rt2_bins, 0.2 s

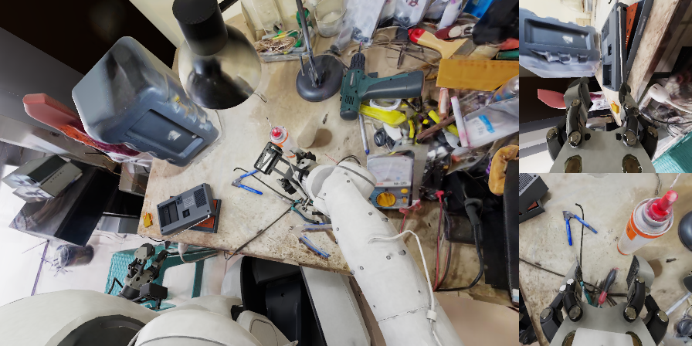R 315 -307 97, 59 48 -65, 63 -78 1, 84. L 220 166 104, 78 -54 -30, -36 -1 -93, 49. Camera 92 -425 723, 34 29 -90, -26 -89 -38

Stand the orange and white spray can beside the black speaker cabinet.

0 137 116 135 137 118 125 75 128 128 128 128 128 128 150
